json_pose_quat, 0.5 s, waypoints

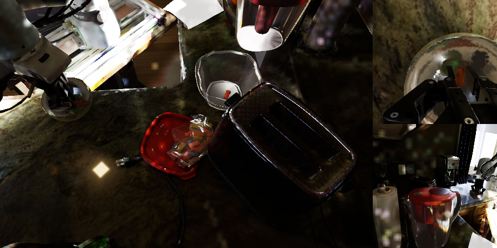R 229 -257 33, -1 2 -100, -85 53 2, 23. Camera 687 -307 568, -30 34 -89, 75 66 0
{"arm": {"position": [0.229, -0.257, 0.033], "rotation": [0.000, 0.486, -0.874, -0.013], "gripper": 0.023}}

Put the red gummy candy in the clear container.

{"arm": {"position": [0.246, -0.256, 0.109], "rotation": [0.001, 0.485, -0.875, -0.012], "gripper": 0.022}}
